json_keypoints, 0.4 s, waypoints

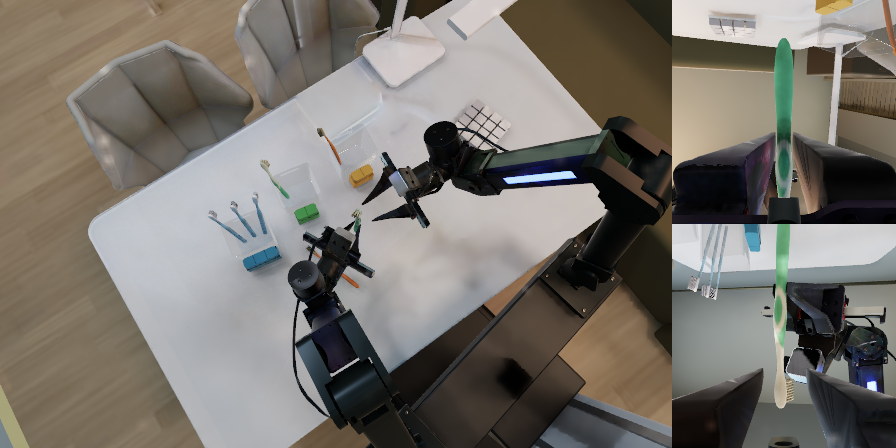R 377 -9 289, 22 95 -23, -97 23 2, 36. L 382 27 213, 29 -93 -22, 95 31 -3, 12. Camera 285 172 1032, 16 -14 -98, -67 -74 0
{"right": {"points": [350.6, -122.3, 316.8, 404.5, -15.3, 288.2, 349.9, -2.2, 289.1]}, "left": {"points": [347.3, 138.5, 240.1, 397.5, 31.8, 212.9, 367.2, 22.0, 213.9]}}

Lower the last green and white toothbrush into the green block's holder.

{"right": {"points": [357.8, -97.6, 308.7, 411.4, 9.6, 280.1, 357.0, 22.5, 281.2]}, "left": {"points": [347.2, 138.9, 241.4, 391.0, 29.7, 215.8, 372.0, 23.8, 216.2]}}
